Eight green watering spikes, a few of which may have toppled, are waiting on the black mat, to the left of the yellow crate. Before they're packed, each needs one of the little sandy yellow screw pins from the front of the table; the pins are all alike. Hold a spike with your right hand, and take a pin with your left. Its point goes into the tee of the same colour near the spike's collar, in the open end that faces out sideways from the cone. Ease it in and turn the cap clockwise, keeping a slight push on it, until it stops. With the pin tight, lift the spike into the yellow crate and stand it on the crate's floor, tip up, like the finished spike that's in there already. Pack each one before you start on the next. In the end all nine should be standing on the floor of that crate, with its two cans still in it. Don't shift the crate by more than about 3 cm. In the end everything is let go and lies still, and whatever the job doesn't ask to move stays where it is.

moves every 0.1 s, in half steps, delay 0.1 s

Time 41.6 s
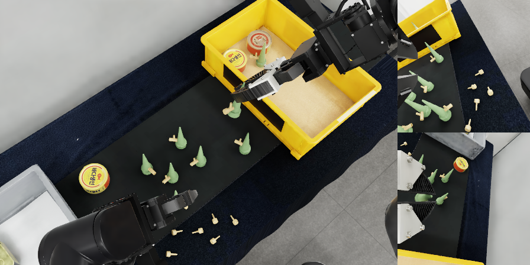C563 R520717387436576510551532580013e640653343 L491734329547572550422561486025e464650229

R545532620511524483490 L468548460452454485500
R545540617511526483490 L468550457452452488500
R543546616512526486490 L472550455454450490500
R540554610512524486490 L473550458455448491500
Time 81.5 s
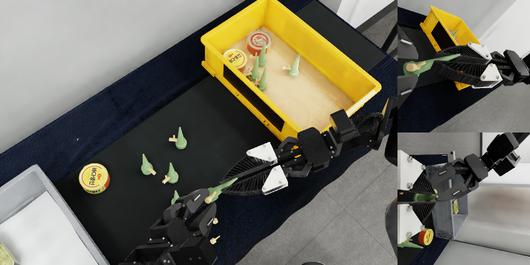C563 R510727332407523470468494595013e648668319 L504731327552545573544559432025e466654215

R500502503 L485504484492500503500
R505498515500504494490 L476512485488500508500
R512494526498508490490 L473522485482502511500
R529482556493520484490 L466532487476504516500
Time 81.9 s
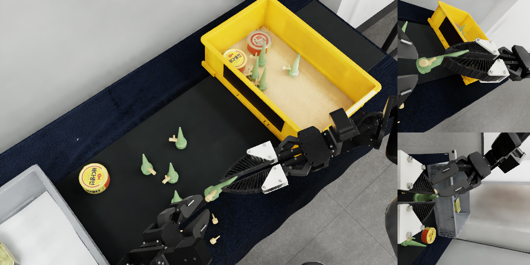C563 R511727334407525472471496595013e650666320 L500733324550553569541555428025e464652213

R539478575490528475490 L465538489472504518500
R551474594486536470490 L462544492469502518500
R554468604486540467490 L467550496468504520500
R557474606488542468490 L466552497466504521500
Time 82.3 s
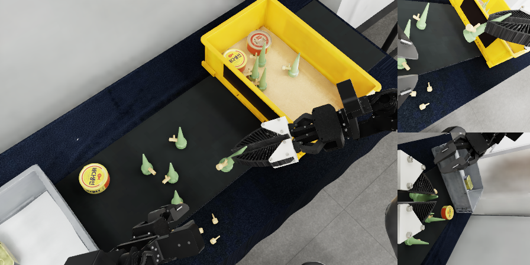C563 R519724352409541492495508600013e661654325 L492742321543572554533543416025e463649217

R555476608488544471490 L461554496465504523500
R555486608486548473490e515460513 L461556496468502522500
R556488610490550475490e503486508 L463556497469502521500e519516555
R552490612491552479490 L470558495473502516500e524520555
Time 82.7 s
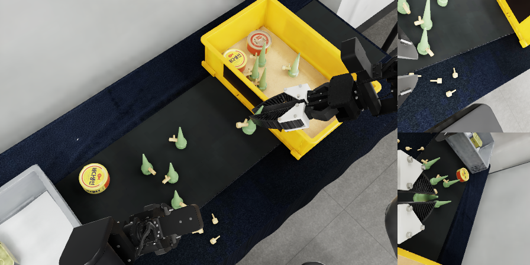C563 R531722376421560517532515594013e666642330 L485754319531589533526525407025e464650227

R550494614493552481490 L476554501478502513500
R546498615495554485490 L481552497482502511500
R545500620496556486490 L487544500487500510500
R546512615496556489490 L493534499493500505500
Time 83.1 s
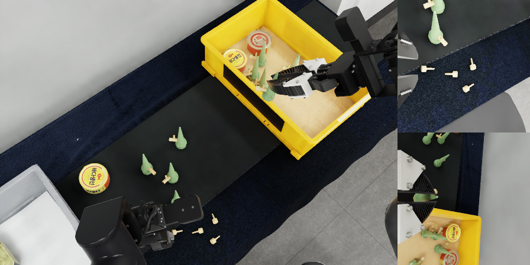C563 R545723402446572543571511569013e660648331 L480765319523596518523513403025e469654238

R543516616499556492490 L498526499
R541534606501552493490e427570496 L500516497
R534548592502546494490e423566492 L503508497
R524574565503534497490
